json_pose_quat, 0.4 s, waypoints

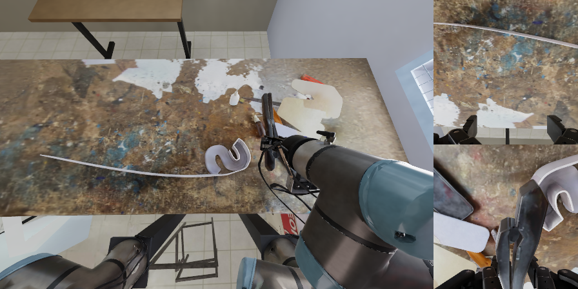R 435 -232 178, 49 -2 -87, 4 100 0, 40. L 373 364 415, 49 -1 -87, -2 100 -2, 88. Camera 318 -43 565, 25 -1 -97, -1 -100 0
{"right": {"position": [0.435, -0.232, 0.178], "rotation": [0.256, 0.017, 0.967, -0.004], "gripper": 0.040}, "left": {"position": [0.373, 0.364, 0.415], "rotation": [0.255, -0.012, 0.967, -0.009], "gripper": 0.088}}

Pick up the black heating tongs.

{"right": {"position": [0.471, -0.050, 0.171], "rotation": [0.259, 0.073, 0.963, -0.019], "gripper": 0.000}}
